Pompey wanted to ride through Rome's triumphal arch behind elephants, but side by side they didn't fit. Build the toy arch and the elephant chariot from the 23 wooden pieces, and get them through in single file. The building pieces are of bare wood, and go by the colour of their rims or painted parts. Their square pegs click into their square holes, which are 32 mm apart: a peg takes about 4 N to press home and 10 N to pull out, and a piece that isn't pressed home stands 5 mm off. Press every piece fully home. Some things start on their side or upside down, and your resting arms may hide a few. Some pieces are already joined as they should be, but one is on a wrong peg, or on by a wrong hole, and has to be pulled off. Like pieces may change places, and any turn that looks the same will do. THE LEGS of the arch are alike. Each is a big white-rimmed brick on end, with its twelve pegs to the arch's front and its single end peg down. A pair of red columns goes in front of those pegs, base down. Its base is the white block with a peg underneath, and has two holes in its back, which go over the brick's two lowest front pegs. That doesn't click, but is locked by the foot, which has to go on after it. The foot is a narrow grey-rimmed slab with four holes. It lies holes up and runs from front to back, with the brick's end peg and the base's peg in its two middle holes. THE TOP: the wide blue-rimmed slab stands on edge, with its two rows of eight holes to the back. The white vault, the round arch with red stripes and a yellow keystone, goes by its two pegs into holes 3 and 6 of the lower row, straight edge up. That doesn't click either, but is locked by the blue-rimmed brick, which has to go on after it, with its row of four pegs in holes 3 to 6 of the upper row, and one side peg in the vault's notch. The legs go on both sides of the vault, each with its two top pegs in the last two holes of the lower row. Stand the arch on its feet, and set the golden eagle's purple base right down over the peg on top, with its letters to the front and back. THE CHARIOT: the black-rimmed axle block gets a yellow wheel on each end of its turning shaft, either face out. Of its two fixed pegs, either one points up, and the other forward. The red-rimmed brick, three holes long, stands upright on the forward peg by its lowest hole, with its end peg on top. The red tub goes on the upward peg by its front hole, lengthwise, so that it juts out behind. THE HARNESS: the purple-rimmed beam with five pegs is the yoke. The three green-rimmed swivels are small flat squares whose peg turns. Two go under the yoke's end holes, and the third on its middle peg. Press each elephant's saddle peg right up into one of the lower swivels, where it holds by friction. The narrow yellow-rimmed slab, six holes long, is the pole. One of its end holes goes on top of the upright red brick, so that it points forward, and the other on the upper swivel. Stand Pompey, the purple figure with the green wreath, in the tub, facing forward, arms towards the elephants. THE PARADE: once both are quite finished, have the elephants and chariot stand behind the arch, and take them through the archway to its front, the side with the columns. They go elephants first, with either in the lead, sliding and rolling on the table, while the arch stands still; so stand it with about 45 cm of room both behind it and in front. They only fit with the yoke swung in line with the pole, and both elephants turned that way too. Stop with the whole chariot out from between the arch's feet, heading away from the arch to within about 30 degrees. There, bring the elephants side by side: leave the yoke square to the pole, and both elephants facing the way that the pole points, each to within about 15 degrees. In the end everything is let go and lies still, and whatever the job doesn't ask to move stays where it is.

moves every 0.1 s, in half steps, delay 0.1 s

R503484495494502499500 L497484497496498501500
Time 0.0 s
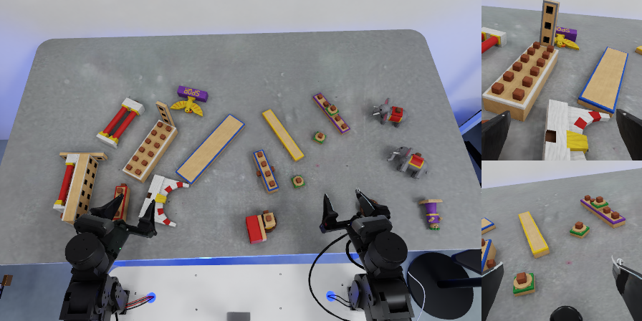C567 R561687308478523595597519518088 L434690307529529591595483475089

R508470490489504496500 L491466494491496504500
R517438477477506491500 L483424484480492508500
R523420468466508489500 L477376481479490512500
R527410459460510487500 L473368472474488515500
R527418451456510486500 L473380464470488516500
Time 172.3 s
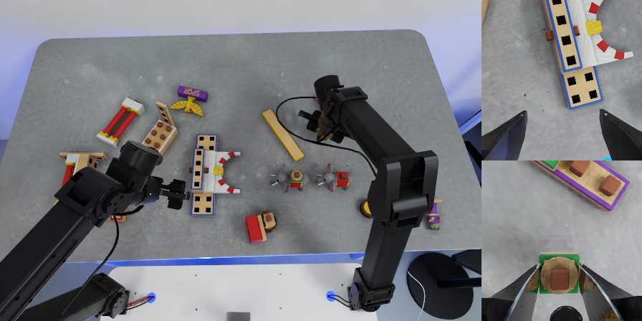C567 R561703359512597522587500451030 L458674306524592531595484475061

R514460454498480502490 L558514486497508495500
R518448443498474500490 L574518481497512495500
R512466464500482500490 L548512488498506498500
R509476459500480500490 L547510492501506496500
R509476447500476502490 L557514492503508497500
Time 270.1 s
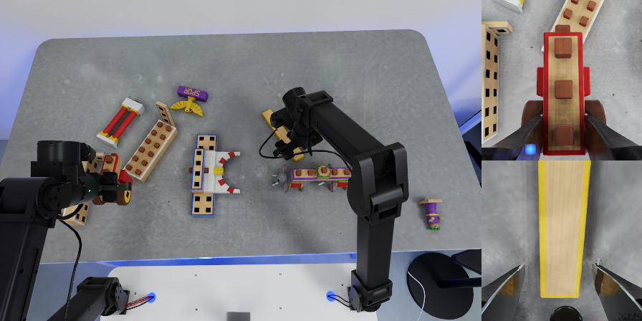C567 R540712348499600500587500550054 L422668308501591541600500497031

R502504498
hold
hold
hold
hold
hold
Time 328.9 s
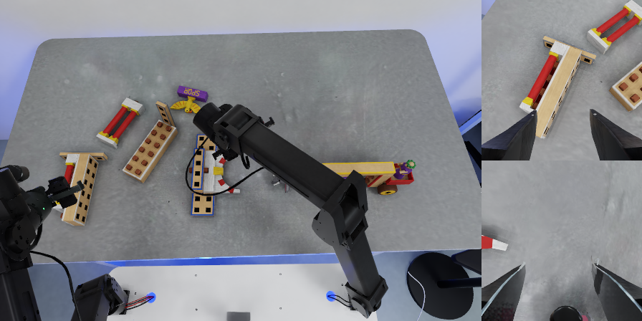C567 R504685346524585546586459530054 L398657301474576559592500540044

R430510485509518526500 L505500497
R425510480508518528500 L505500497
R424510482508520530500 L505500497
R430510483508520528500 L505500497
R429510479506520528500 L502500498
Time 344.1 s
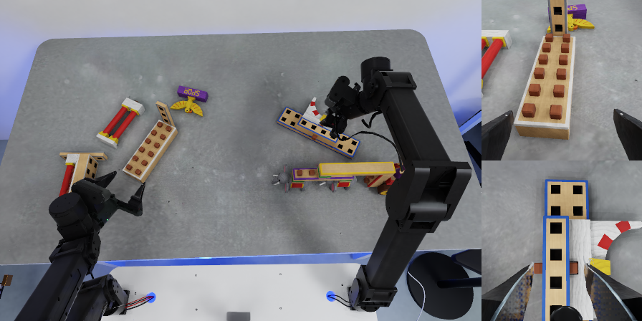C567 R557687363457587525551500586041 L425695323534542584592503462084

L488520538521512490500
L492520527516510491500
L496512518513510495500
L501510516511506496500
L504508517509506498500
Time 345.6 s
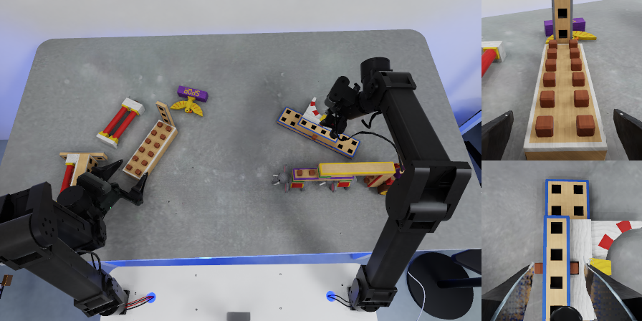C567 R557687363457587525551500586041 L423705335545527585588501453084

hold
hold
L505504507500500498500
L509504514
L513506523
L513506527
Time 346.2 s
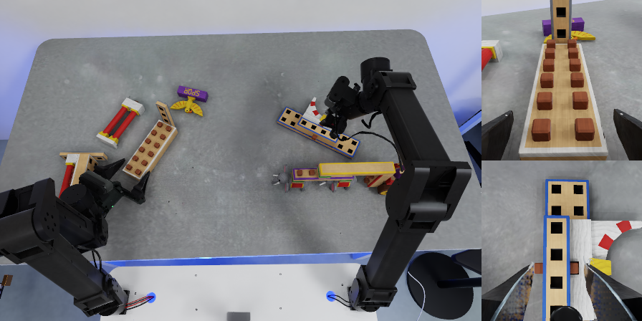C567 R557687363457587525551500586041 L425706336546526585588500452084

L511506527
L506504518
L505504513
L505506513
L505504513
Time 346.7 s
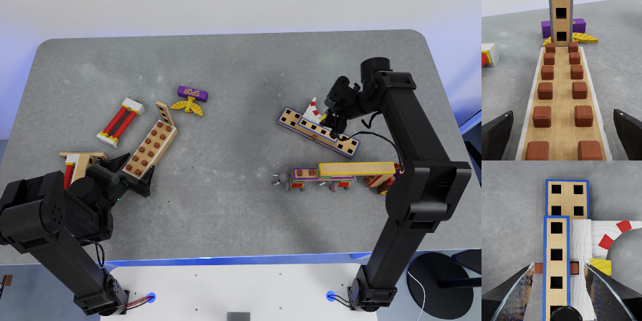C567 R557687363457587525551500586041 L427707341546526585588500453084

L505504513
L505506513
L506506511
L503502507
hold
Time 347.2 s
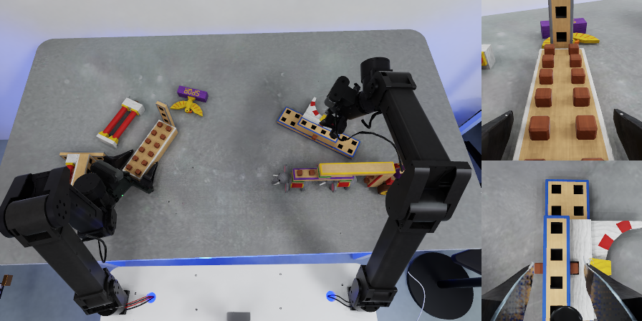C567 R557687363457587525551500586041 L429708344546526585588500453085

hold
hold
R495496493500494502507 L498502500500500500460
R491492486501488504507 L498502500500500498460
R480484469505474507500 L500500500500500498460
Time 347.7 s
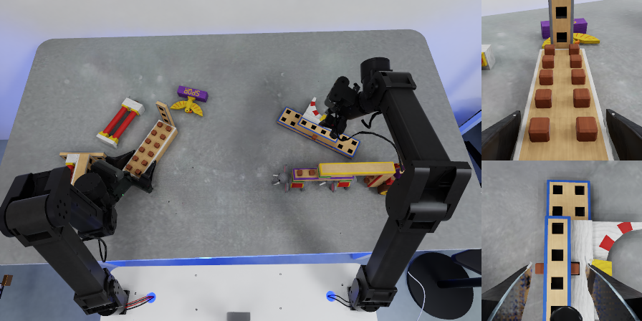C567 R556687362456586524549501587045 L429708344545526585588500453068

R474474458506464511500 L502500500500502500460
R470468451509460514500 L500472500500502500460
R470466449511460517500 L500444500500500500460
R473466453513462515500 L526432503508510500490
R475468456513464515500 L547436508518520502490
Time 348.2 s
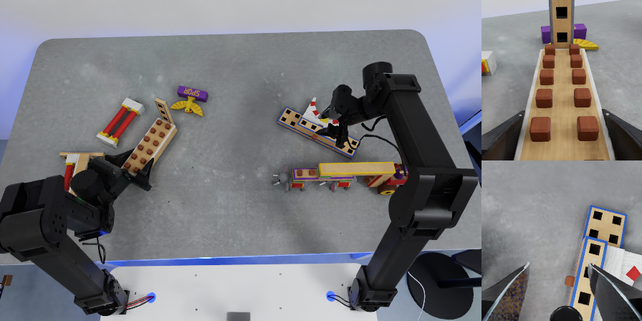C567 R550682353442580516524498597047 L429702344546527585588499453063

R481474465510474512500 L549452508518522502490
R481472463511474515500 L556448508522526503490
R480466459513472517500 L564444507526528503490
R483472466509478514500 L550450505524522503490
R483470466511478515500 L553448499528524504490
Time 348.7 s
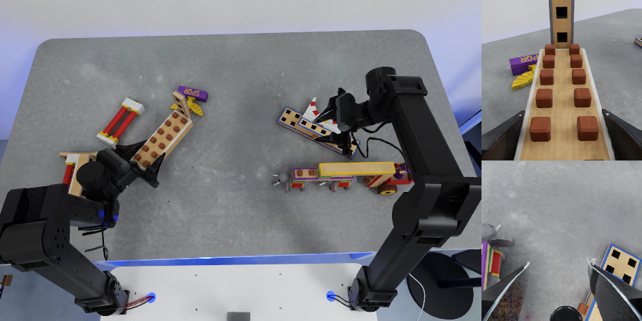C567 R545675345431571509503490599047 L441695345560520578579504439063

R480466461515474517500 L560446498530526504490
R483468466513480515500 L549452502528522504490
R483466466515480517500 L554454495526526502490
R481462463518478520500 L559454492528526502490
R486468468513482515500 L549458492524520501490
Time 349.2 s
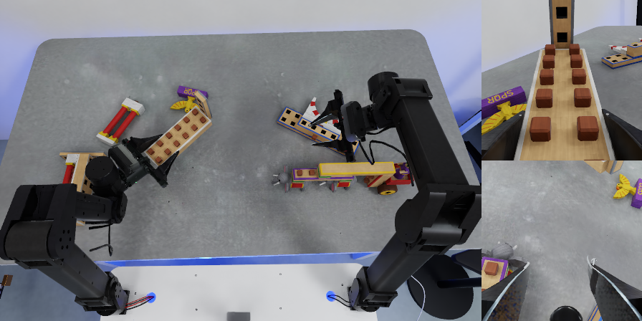C567 R541669339421561504488477597047 L453687345572510568567514427063

R484464468515484517500 L552456487526524502490
R483460464518482520500 L556456485528526502490
R486464470515486517500 L545460489526520502490
R486462470517486518500 L549462480527522500490
R483458466520486521500 L556460477527524500490
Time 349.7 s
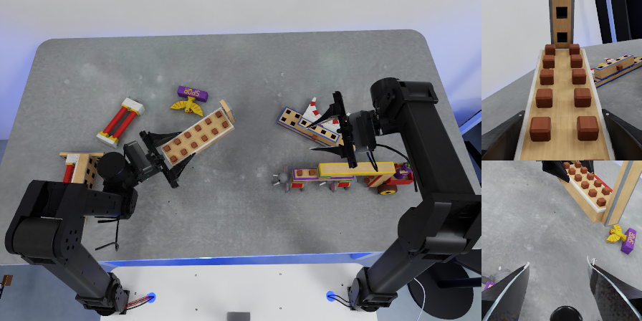C567 R537661333413549501480461590047 L466681341584502554552525418063

R486464470517488518500 L544464485525518499490
R475472474515490515500 L546464477527522500490
R461478473515492515500 L551464472527522500490
R467480481512494513500 L539466480523518499490
R485486493505498507500 L540468474523520497490
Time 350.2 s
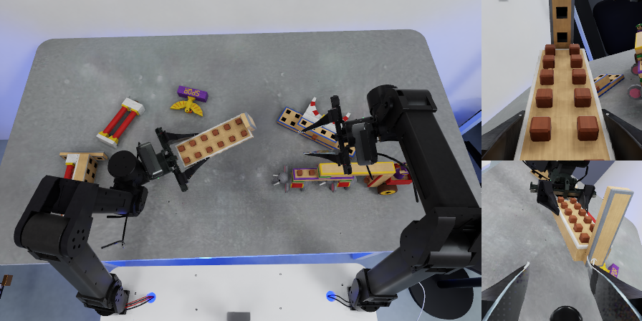C567 R531654327407537500478446581047 L477675335592495538537537415063

L538470475523516497490
R501500496 L538470475523516497490
R501500496 L524476485517510497490
R501500496 L517480489515508497490
R501498496 L517482489515506497490
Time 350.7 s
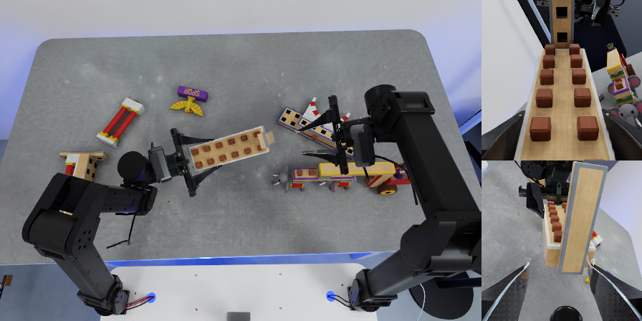C567 R530654327406535500479444580047 L485671329597490524526546415063

L517482489515506497490
L515484489513506499490
L512484492511504498490
L511484494511504498490
L511484494511504498490
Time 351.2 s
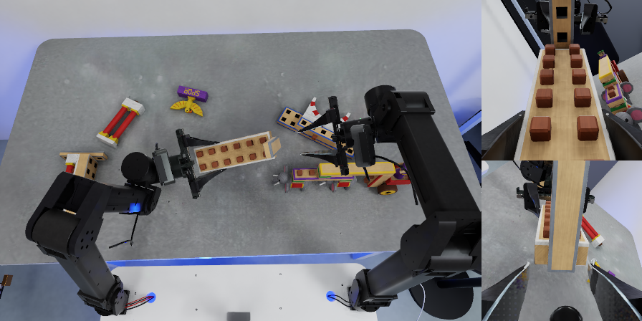C567 R530653326406535500479445581047 L489670327598488518521550416063

L509484494511504496490
L507486495509502496490
L504488501509500498490
L501490504
L499490506
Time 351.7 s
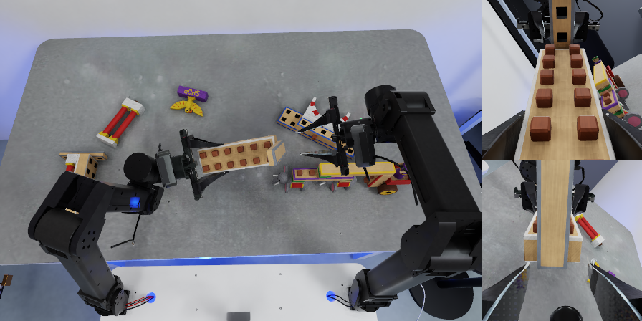C567 R530653326406535500479445581047 L491669325598487514518553418063

L499490506
L499490506
L499492504
L499494504
L499494504
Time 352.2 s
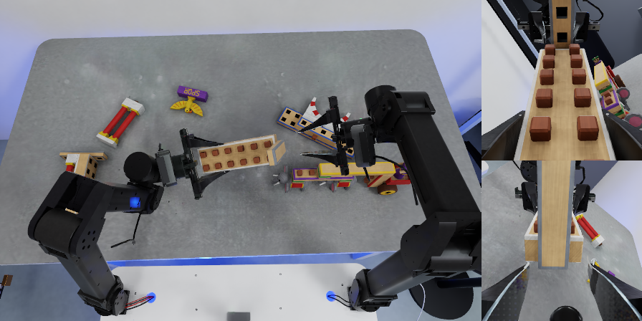C567 R530653326406535500479445581047 L491668325598487514519554418063

L500496502
hold
hold
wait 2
R496502499
R490504500
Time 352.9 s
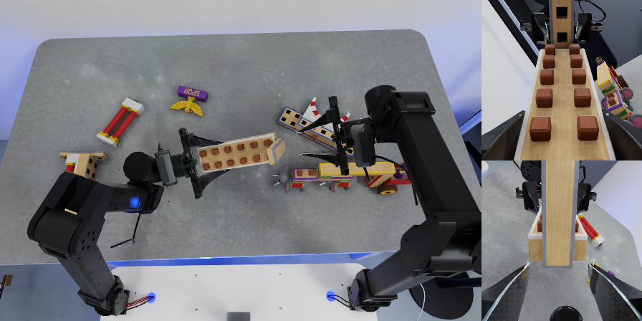C567 R530653326406535500479445581047 L491668325598486514520555419063

R478510499
R469512500
R477510501
R481508504
R481510502498502500500
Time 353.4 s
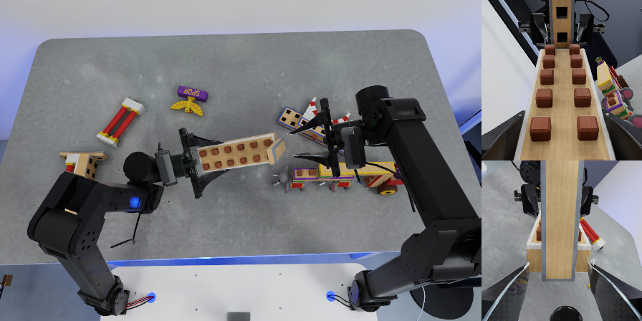C567 R526655326406535500479445581047 L491668325598486514520555419063

R481510502
R487508503
R489510504
R487510503
R485510503
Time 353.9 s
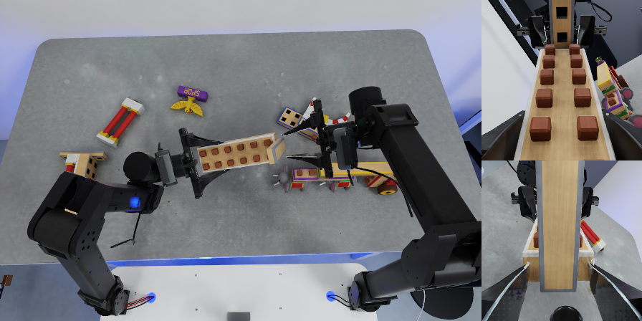C567 R522656326406534499480446582047 L491668325598486514520555419063

R485512503
R491510502
R497508503
R501506504
R501506504
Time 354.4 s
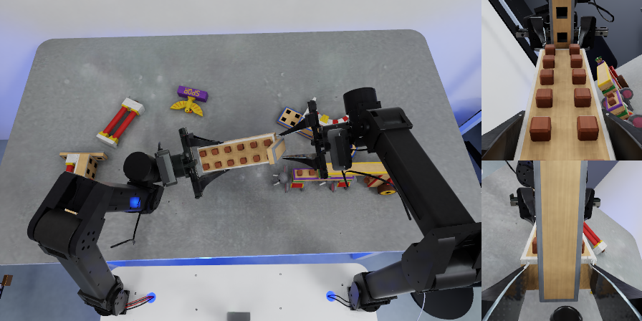C567 R520656325406534499480446582047 L491668325598486514520555419063

R501506504
R502506502
R500504502
hold
R500502500502500500460 L498502500
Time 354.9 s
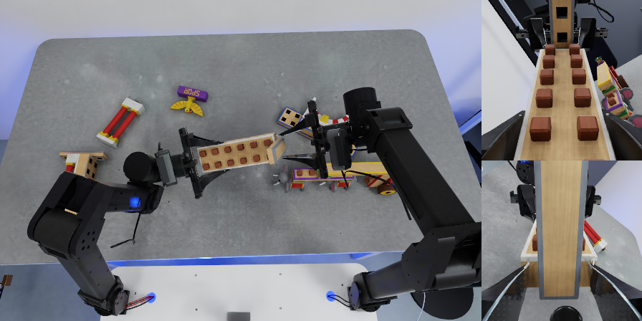C567 R520657326406535500480446581047 L491668325598486514520555419063

R500502500500500500460 L496502501
R500500500500500500467 L494504501
R500500500500500500471 L494504499
R504498501500500500471 L492504498
R508498500500500500471 L492506498
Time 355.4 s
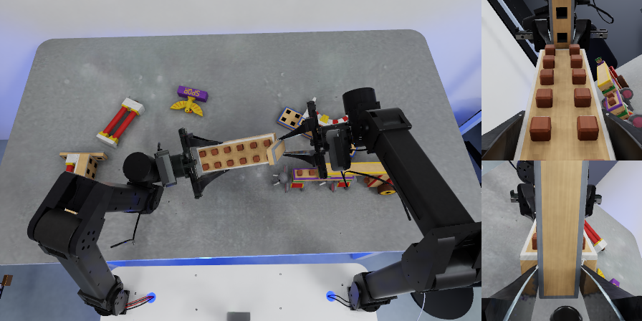C567 R520657326406535500479445581031 L490667325598486514520556419063

R512498501 L490506500
R514496503 L487508501
R517496506 L487508503
R519496506 L485510505
R523496507 L483512504
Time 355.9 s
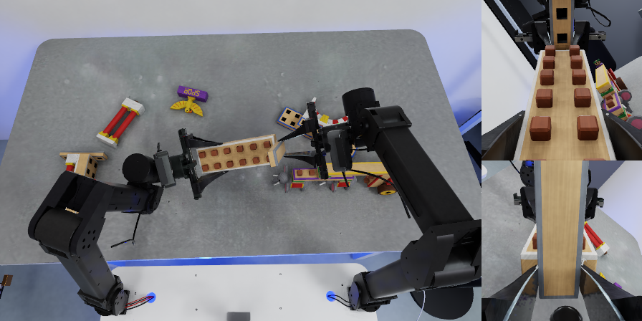C567 R520657325406534497478445581031 L490667324598485513519556419063

R525494509500506498490 L480512506
R529496508498506498490 L478516508
R531496509498508498490 L478520508495498503490
R533496509499510496490 L478520510493498505490
R536494512499510496490 L477520511493496505490
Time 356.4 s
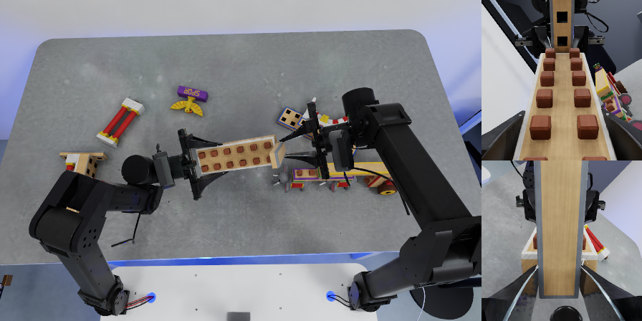C567 R520656324406533495476444580031 L490666323598484511519557420063

R538494514499510496490 L479522512493496505490
R540492515499512496490 L477522513493496505490
R540494515499512496490 L477522513493496505490
R537494516499512496490 L475524513493494505490
R535496516499512496490 L474526515491494504490
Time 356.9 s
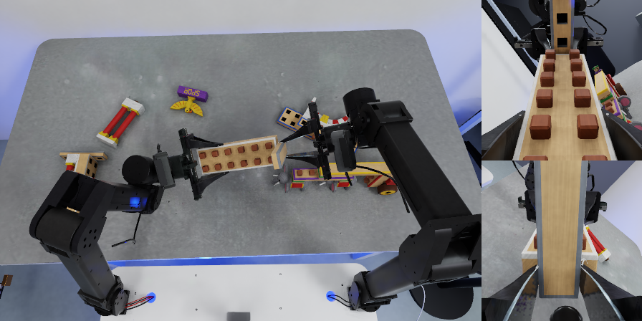C567 R521656323406533494476444579031 L491665323598483510518558420063

R535496516499514496490 L474526515491494506490
R535496516499514496490 L474526515491494506490
R535496518499514496490 L474526515491494506490
R532496515499512496490 L476526515491494504490
L500512500
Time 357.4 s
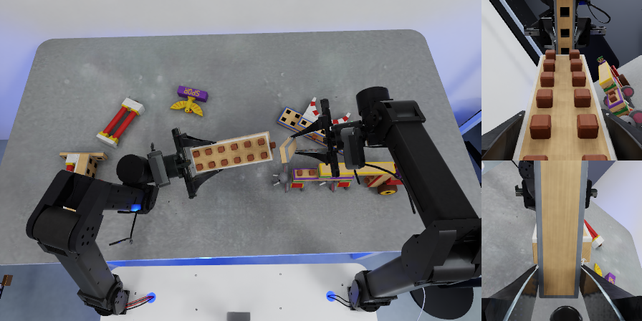C567 R526655326406535501480445581031 L486668326598485515521556420063

L503506497
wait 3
L492504507496496501490
L483506515492492500490
L465516531484482501490
L449520546478472499490
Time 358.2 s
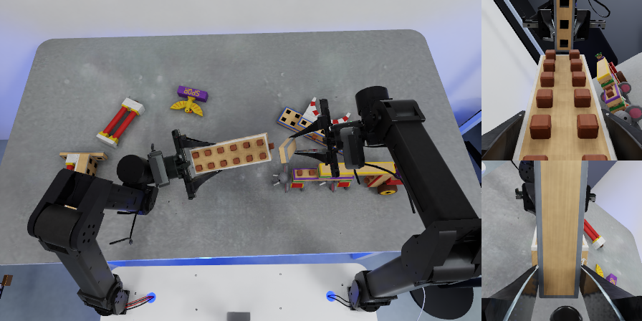C567 R526655326406535500480445581031 L485670327598487517522553418063

L440524551471466500490
L436524550472466498490
L461514530482478498490
L459516528482478498490
L449522528480476500490
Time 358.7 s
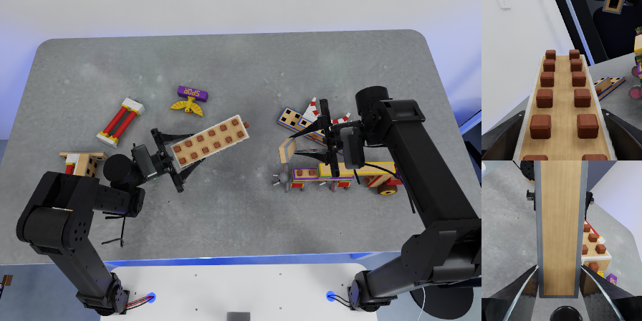C567 R526655326406535500480445581031 L473676336591492540540537416063

L458516524486480499490
L454518523484478499490
L446522521482476498490
L455518517484480499490
L453518519484478497490
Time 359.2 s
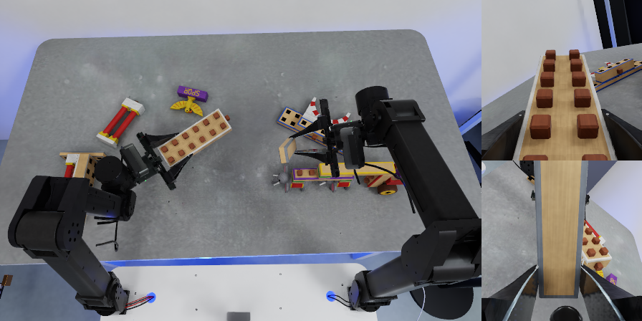C567 R526655326406535500480445581031 L462682341582499557555525420063

L445522517482476496490
L455518511486482497490
L450520512486478497490
L445524509484476499490
L456520507486482499490
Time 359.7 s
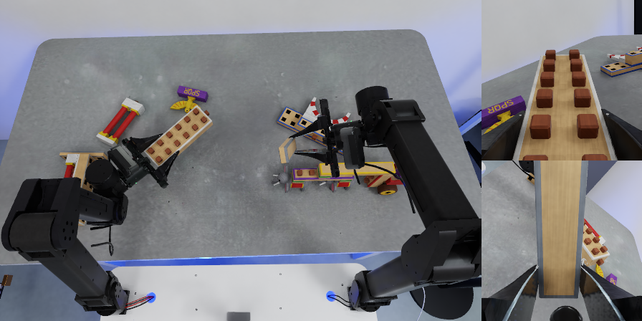C567 R526655326406535500480445581031 L451688344571506570569513429063

L454520506488480497490
L455522501488482497490
L453522500488480497490
L463522502490484498490
L476520499494490499490
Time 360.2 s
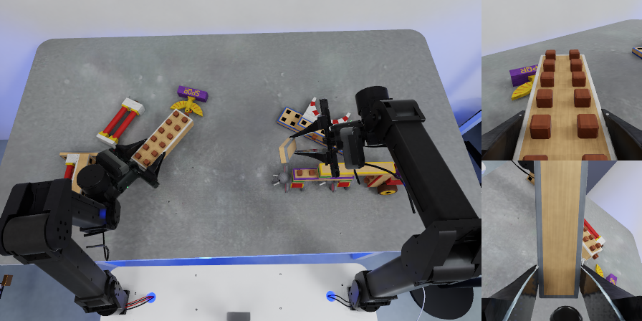C567 R526655326406535500480445581031 L439694345558515580581504441063

L484520499496494499490
L486512499498496498490
L490506500500496498490
L490504498
L492504498502498500490
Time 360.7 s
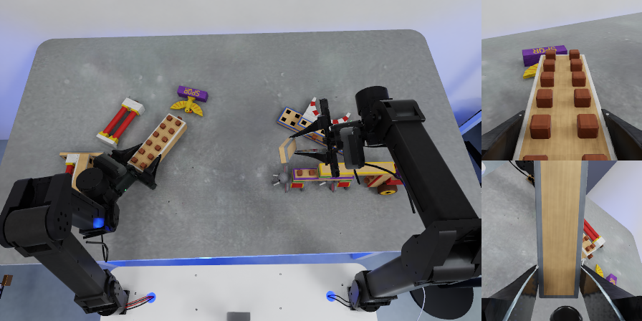C567 R526655326406535500480445581031 L435699345553519583584500446063

L492504498502498500490
L492504498502498500490
L494500499
L498494500
L502490500
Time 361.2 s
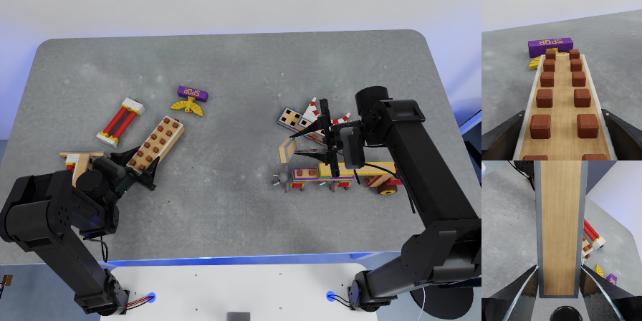C567 R526655326406535500480445581031 L434702345551520584586499448063

L502492500
L502494500
L502494500
hold
hold
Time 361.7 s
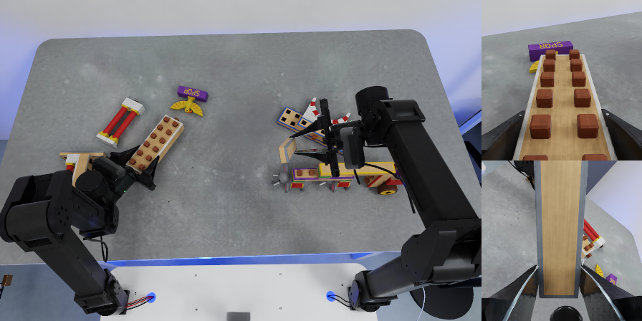C567 R526655326406535500480445581031 L434701345551519584585500448063

L500510500
L500520500
L500524500
L500512502
L500508502
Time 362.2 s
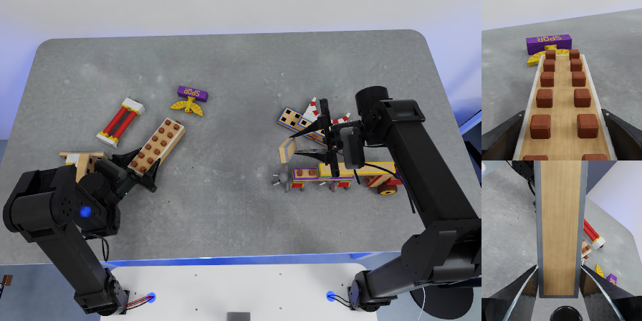C567 R526655326406535500480445581031 L434704345551520583585500448063

L500510502
L500514502
L499508504
L499506504
L500508502
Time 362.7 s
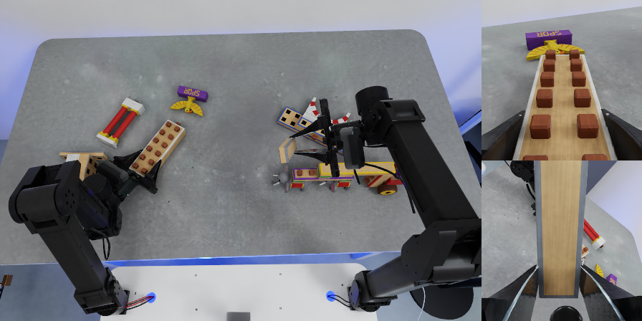C567 R526655326406535500480445581031 L434707345551519584585500448063

L500506502
hold
hold
hold
hold
L500502500498498500515
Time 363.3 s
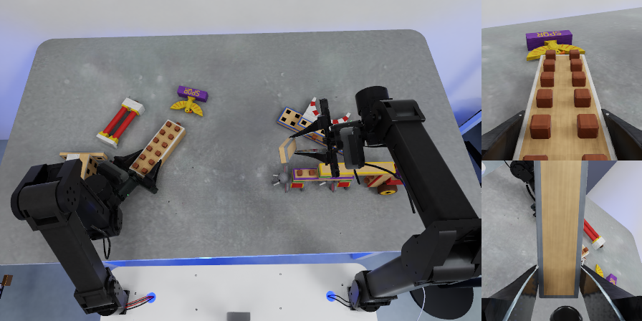C567 R526655326406535500480445581031 L434708345552519584585500448063

L500502500498498500515
L500502500498498500513
L498506500
L498506500
L500506498
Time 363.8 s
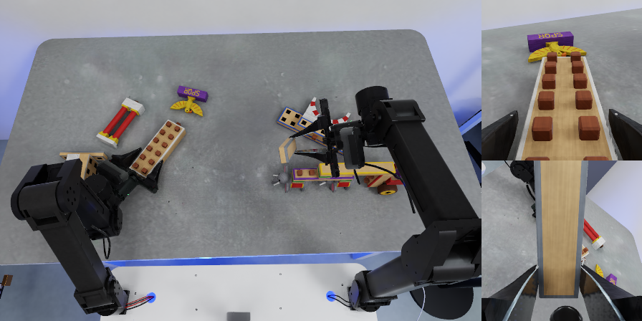C567 R526655326406535500480445581031 L433707345551518584585501448076

L500504498
L495502493
L491500486
L479494463
L467488442
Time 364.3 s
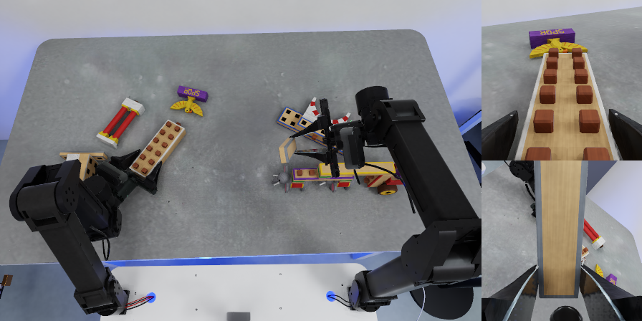C567 R526655326406535500480445581031 L432708343550519584586499449076

L465484435
L467476442501502504500
L468470450499500506500
L479470473492498507500
L491476492487496505500
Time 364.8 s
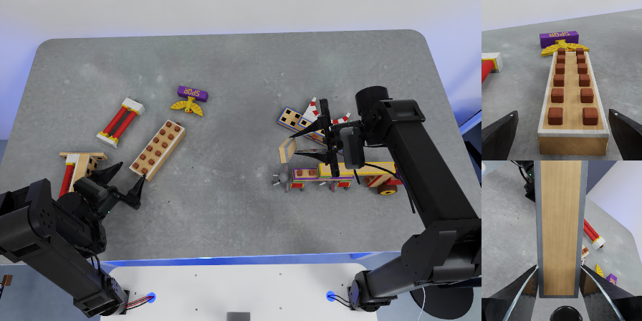C567 R526655326406535500480445581031 L423701332548520586587501451076

L493484515480492508500
L485490532477488511500
L478494546474486515500
L474496556472486518500
L474496562468488524500
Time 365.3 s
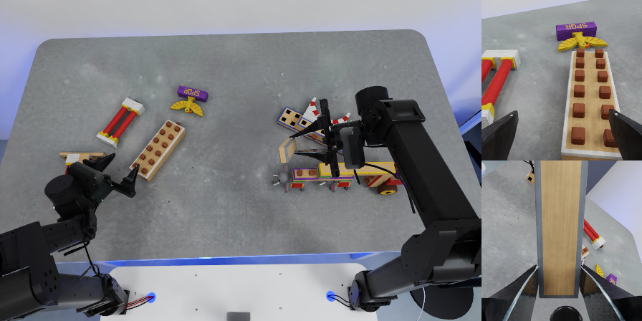C567 R526655326406535500480445581031 L419696338539536585591502458076

L474496564468490526500
L477498559467492528500
L478498555465492529500
L482498547467496532500
L485496544467498532500
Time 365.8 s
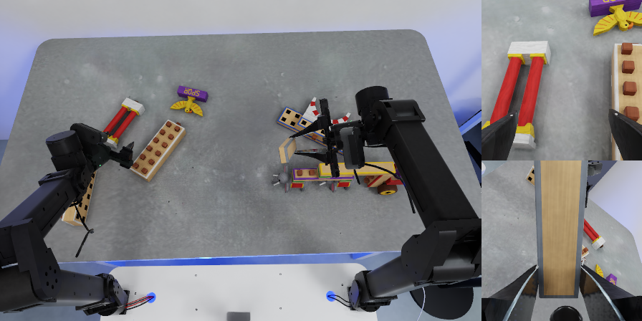C567 R526655326406535500480445581031 L414693353522562576592512463076

L486506548467500532500
L487514552469502530500
L491516533479502522500
L495522523487502514500
L497522526492502509500
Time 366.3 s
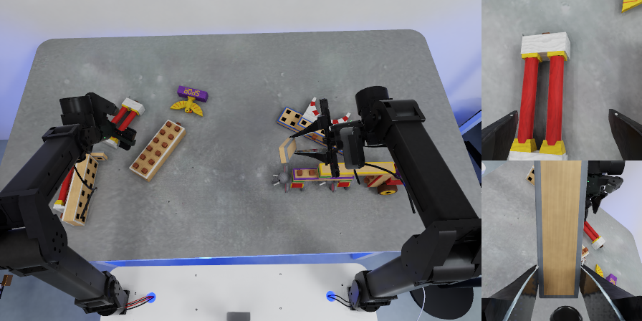C567 R526655326406535500480445581031 L411695364507579560588523459076

L498522528494502507500
L499516524497502505500
L499512522497502503500
L500510520499502504500
L501510516499502504500
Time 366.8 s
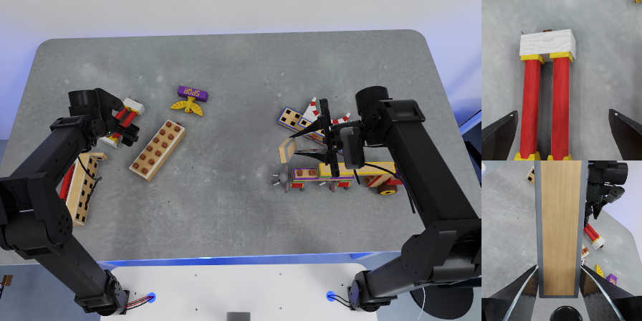C567 R526655326406535500480445581031 L410699368504582557587525457076

L501510516499504504500
L500508518499502504500
L501506516
L502504511
L501502506
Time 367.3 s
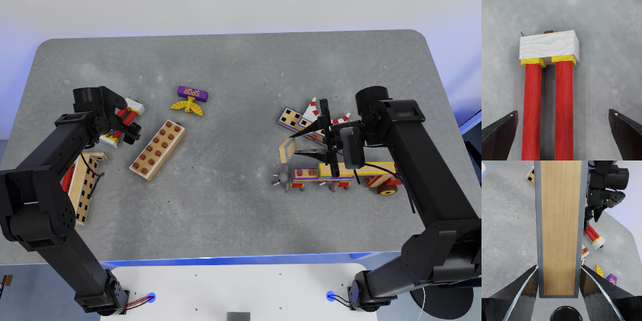C567 R526655326406535500480445581031 L410702371502583556586527457076

L501500506
L501500506
L501500506
L501500506
L501500504
hold
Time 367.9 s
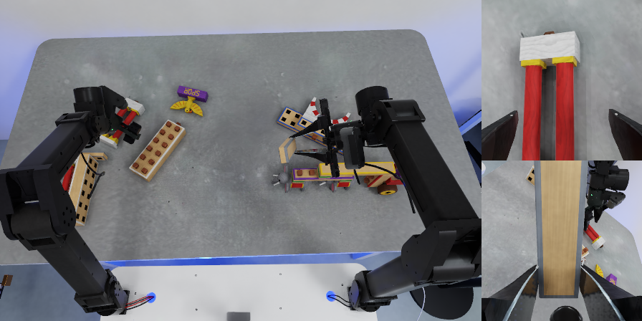C567 R526655326406535500480445581031 L410702371502583556586527456076

hold
hold
L503506507498502500460
L504512511498502500460
L505524513496502499472
L505528513496500499492
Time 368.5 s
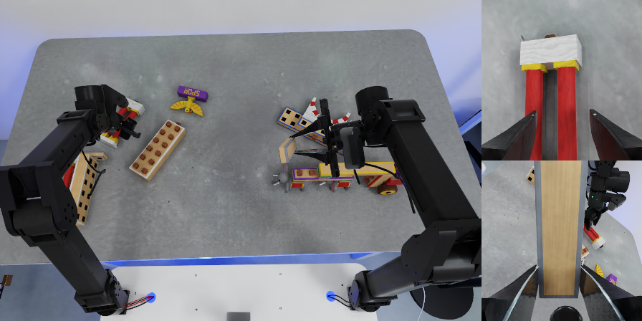C567 R526655326406535500480445581031 L410703373502583555585527456041

L503524515
L501514513
L500510510
L500512510
L500514510
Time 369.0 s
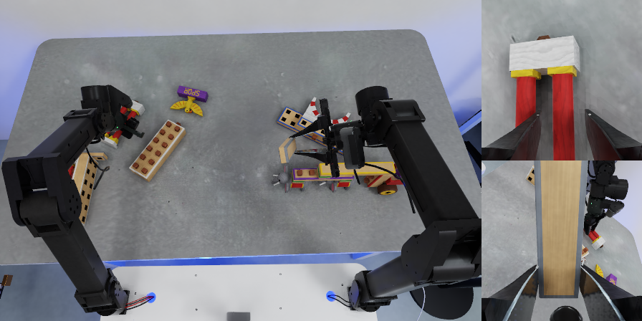C567 R526655326406535500480445581031 L411708376503584554585526455037

L500512510
L500512510
L500510508
L499506504
hold
